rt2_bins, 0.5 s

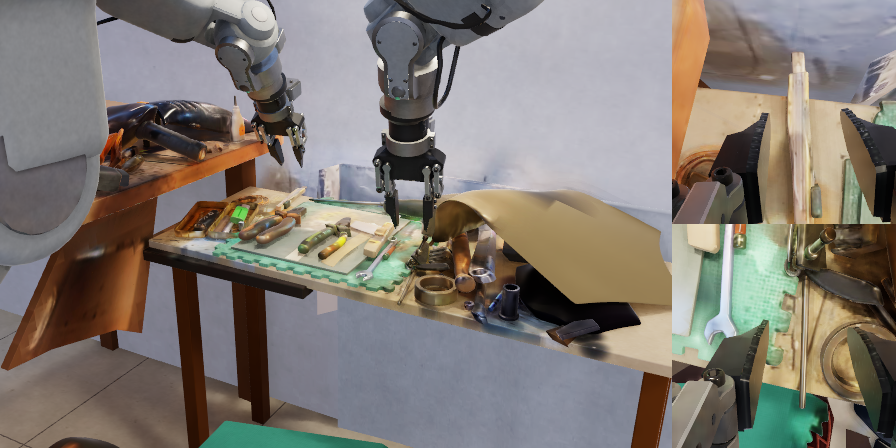R 481 -207 93, 26 5 -96, 19 -98 0, 41. L 703 124 75, 50 8 -86, 16 -99 0, 33. Camera -412 -573 474, 82 44 -37, 48 -88 0

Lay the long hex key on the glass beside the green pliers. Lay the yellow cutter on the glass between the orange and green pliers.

0 119 125 85 129 129 128 214 129 130 94 129 130 129 174
